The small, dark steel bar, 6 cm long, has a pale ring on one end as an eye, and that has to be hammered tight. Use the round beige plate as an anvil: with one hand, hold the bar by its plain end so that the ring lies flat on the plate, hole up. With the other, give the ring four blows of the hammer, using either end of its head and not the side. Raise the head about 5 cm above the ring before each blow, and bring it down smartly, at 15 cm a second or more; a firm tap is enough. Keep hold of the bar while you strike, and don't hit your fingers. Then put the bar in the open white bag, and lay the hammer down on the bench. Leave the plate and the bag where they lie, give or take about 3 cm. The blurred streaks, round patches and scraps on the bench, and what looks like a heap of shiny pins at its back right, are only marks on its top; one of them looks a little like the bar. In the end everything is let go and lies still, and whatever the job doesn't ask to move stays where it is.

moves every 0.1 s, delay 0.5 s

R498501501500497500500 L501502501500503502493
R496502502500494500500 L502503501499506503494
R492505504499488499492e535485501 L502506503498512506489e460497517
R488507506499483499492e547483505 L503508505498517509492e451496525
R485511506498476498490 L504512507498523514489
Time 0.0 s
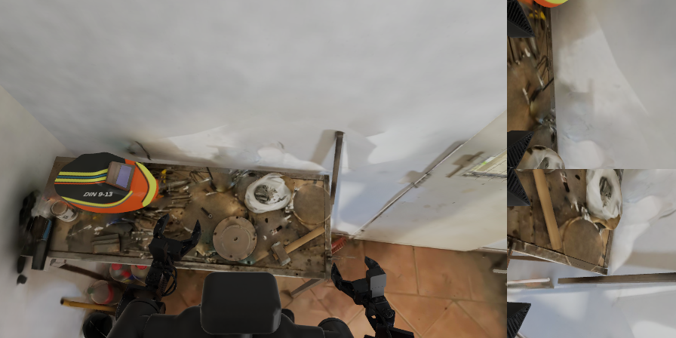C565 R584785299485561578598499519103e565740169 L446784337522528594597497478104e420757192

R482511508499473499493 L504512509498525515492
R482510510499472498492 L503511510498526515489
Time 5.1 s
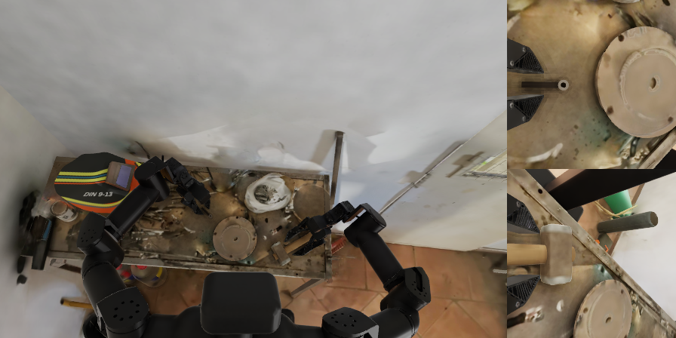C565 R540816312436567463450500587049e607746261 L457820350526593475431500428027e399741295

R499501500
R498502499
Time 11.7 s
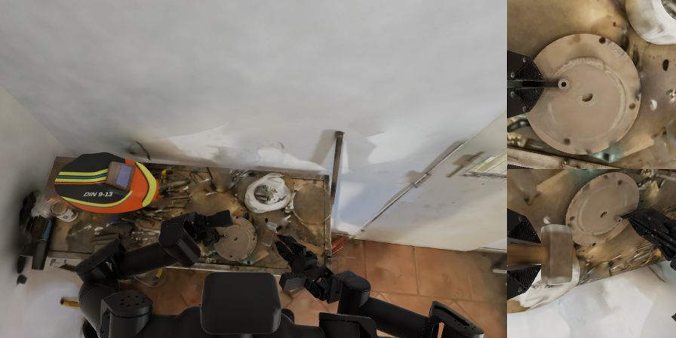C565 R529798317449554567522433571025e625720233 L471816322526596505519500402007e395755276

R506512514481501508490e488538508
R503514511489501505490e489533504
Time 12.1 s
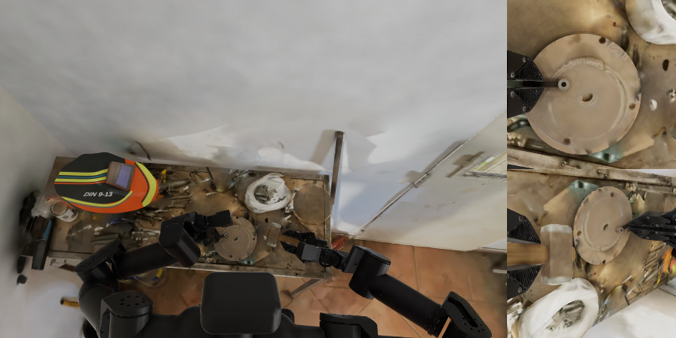C565 R535804319438569538527473592025e625719237 L471816322526596505519500402007e395755276

R496506503501500502518
R497501503502500501515
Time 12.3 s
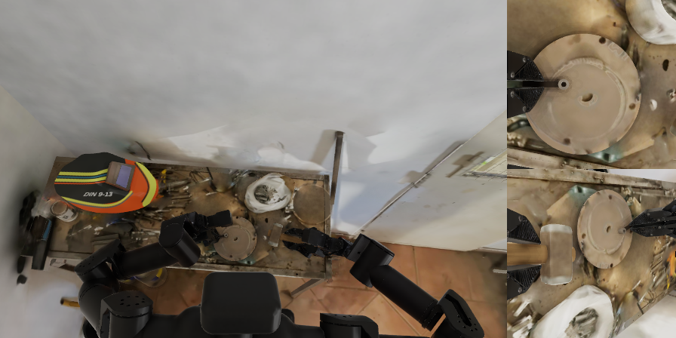C565 R536808320435571526528491595025e623725239 L471816322526596505519500402007e395755276

R501504501500500500507
R500502500
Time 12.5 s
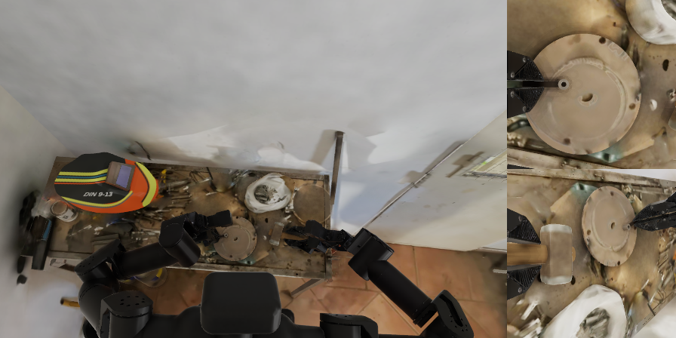C565 R538812322433571522530499596025e621731239 L471816322526596505519500402007e395755276

hold
R499502500
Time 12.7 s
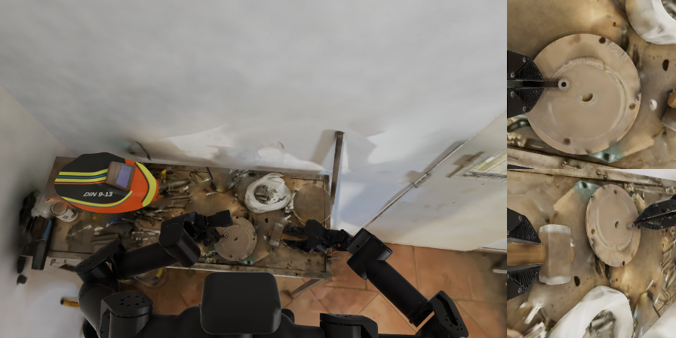C565 R537814322432570521529500596031e620734240 L471816322526596505519500402007e395755276

R499503500
R498506500501500502500
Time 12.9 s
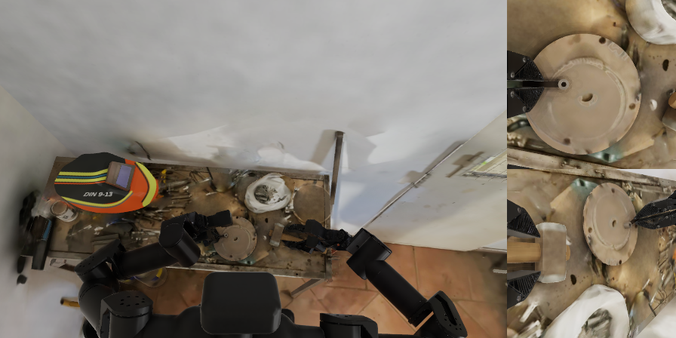C565 R537814323431569522529499596040e620734240 L471816322526596505519500402007e395755276

R498507500
R499509499500501502500
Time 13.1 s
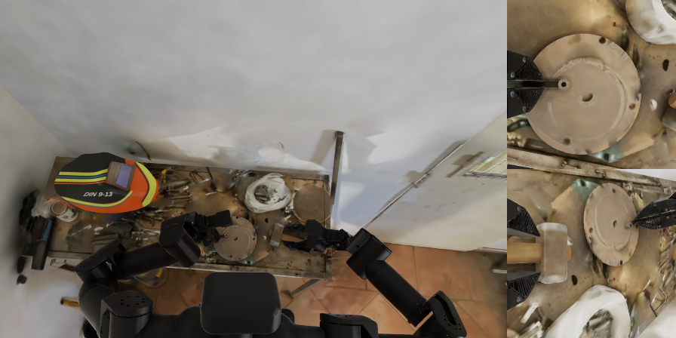C565 R537814323431569521529499596042e619735240 L471816322526596505519500402007e395755276

R499505500
R500504499
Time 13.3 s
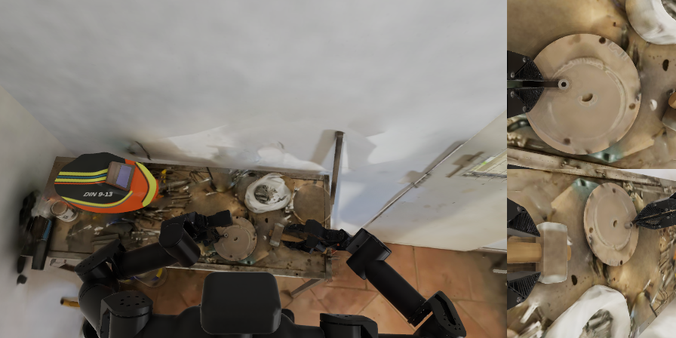C565 R536815323431569521529499596042e619735240 L471816322526596505519500402007e395755276

hold
hold
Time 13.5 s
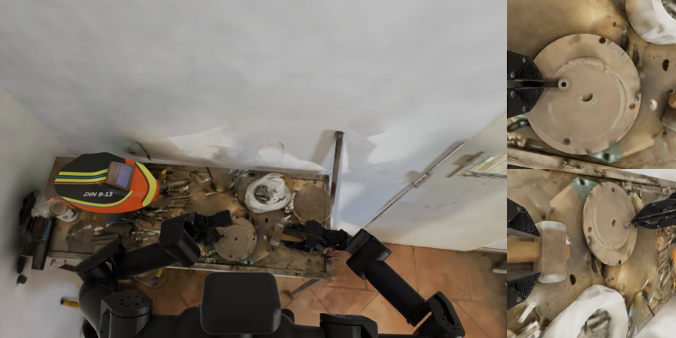C565 R536815323430568522529499596042e619736240 L471816322526596505519500402007e395755276

hold
R502501499
